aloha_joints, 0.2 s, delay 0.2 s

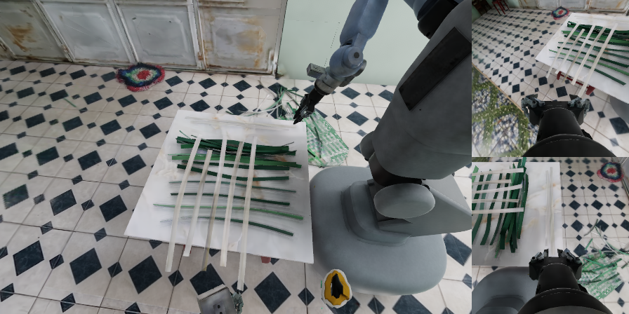R joints 52 14 -127 138 116 -3 52, 287 -268 46, 35 0 -94, -1 -100 -1, 30. L joints -50 -13 96 -85 -43 20 45, 532 434 152, 39 -28 -87, -82 -53 -20, 103. Camera 448 457 722, 7 -59 -80, -99 -13 0
[-0.881, -0.219, 1.670, -1.485, -0.753, 0.347, 0.791, 1.00, 0.903, 0.243, -2.217, 2.407, 2.031, -0.057, 0.911, 0.29]

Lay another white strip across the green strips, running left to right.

[-0.881, -0.219, 1.670, -1.485, -0.753, 0.347, 0.791, 1.00, 0.896, 0.249, -2.217, 2.409, 2.034, -0.053, 0.916, 0.29]
